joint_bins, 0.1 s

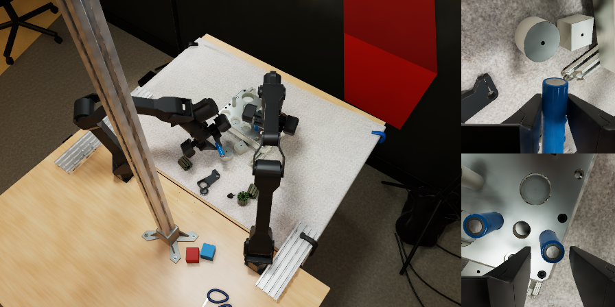R joints 29 119 110 -71 3 15, 389 -79 120, 19 4 -98, 24 -97 1, 29. L joints -45 78 55 -35 6 -103, 226 33 113, 29 -43 -85, 76 -44 48, 14. Camera -339 -418 1217, 44 30 -85, 57 -82 0

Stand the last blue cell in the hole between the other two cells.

133 109 107 144 124 125 86 138 115 113 145 134 116 0
